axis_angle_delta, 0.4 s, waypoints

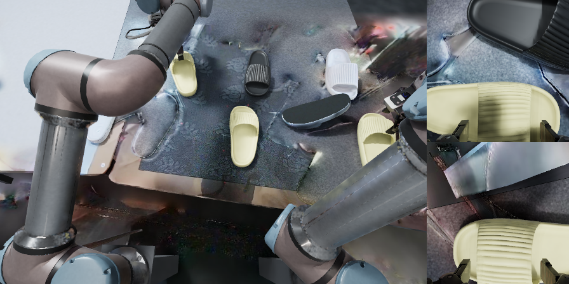R 489 -576 82, -6 2 -100, -97 24 6, 87. L 820 182 77, -15 -4 -99, 95 27 -16, 87. Camera 67 13 760, 44 2 -90, 2 -100 -1

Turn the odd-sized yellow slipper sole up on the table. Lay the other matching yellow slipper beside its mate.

right position: 0.0 0.0 -3.8; rotation: 0.36 0.13 0.92 0.2; gripper: 4.8
left position: -0.4 0.0 -3.6; rotation: 0.08 -0.78 -0.62 0.1; gripper: 4.8
